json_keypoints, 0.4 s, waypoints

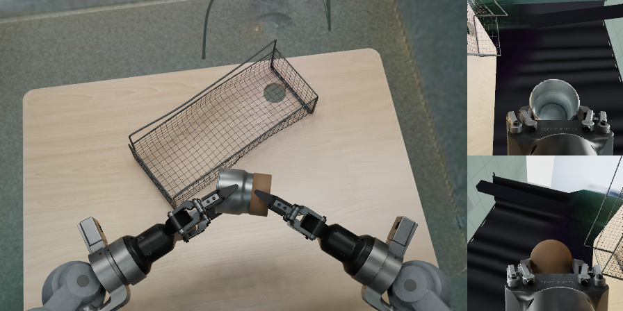R 383 -29 237, 63 77 10, 25 -7 -97, 68. L 391 12 236, 42 -91 6, -9 3 100, 73. Camera 109 51 1117, 37 -5 -93, -14 -99 0
{"right": {"points": [307.3, -122.1, 224.1, 371.6, -26.3, 279.2, 393.6, -32.7, 194.2]}, "left": {"points": [340.7, 120.7, 228.8, 387.0, 13.3, 282.8, 395.2, 10.7, 189.7]}}

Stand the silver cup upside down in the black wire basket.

{"right": {"points": [307.0, -121.4, 223.9, 372.4, -26.2, 273.8, 391.4, -31.1, 200.9]}, "left": {"points": [340.2, 119.8, 228.7, 385.1, 12.6, 295.8, 395.6, 9.5, 176.2]}}
